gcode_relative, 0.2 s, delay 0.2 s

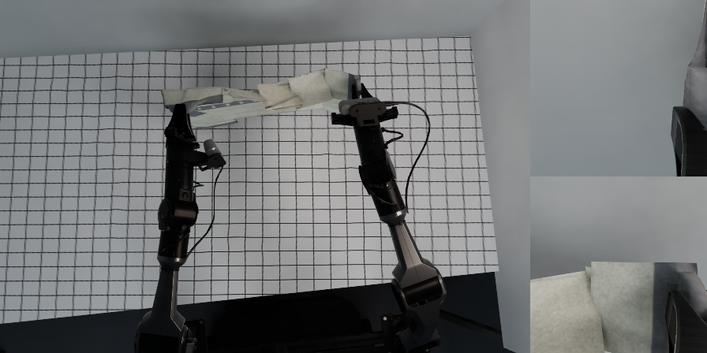R 587 -157 352, 93 5 -37, 6 -100 0, 12. L 533 232 426, 99 -3 -13, -13 -11 -99, 12. Camera 240 65 1461, 14 0 -99, -4 -100 0

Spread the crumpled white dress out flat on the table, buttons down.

T1 G91 G1 X0.0 Y0.0 Z0.0 A0.0 B0.0 C0.0 S0.0
T2 G91 G1 X0.0 Y0.0 Z0.0 A0.0 B0.0 C0.0 S0.0
